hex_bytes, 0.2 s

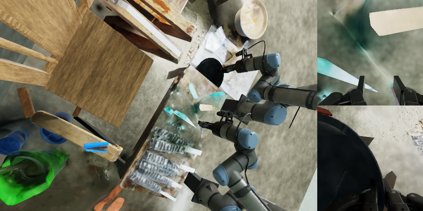R 806 884 60, -33 94 -12, 89 35 31, 12. L 612 783 -248, 0 100 -1, 97 0 -23, 44. Camera 1313, 39 91 -15, 92 -39 0

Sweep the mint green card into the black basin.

800800800800800800FF99F8645801805801B38811
